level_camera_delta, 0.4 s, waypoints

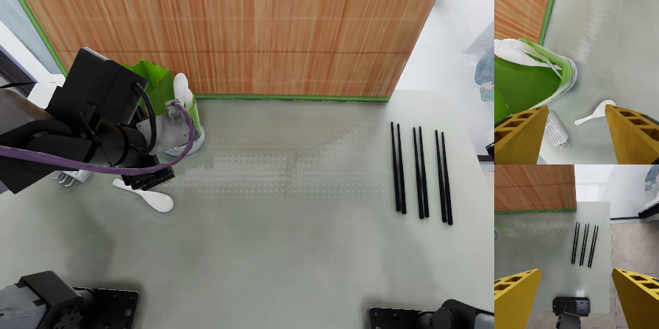R 359 231 195, 0 89 45, 100 3 -6, 93. L -174 396 224, 12 89 44, 40 37 -84, 74. Camera 543, -2 90 43, 100 3 0

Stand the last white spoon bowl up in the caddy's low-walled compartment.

L478531453464551535504
